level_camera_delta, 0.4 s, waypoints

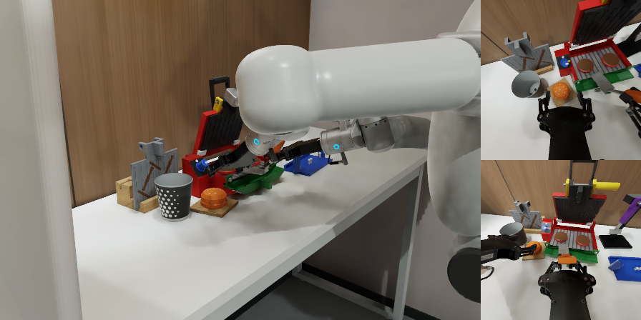R 85 354 1075, -81 37 46, 50 -1 87, 16. L -32 364 995, -49 65 59, 81 9 57, 70. Camera 467, 0 32 95, 100 0 0

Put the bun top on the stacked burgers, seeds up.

R494501495500500500484 L499513489502493494501
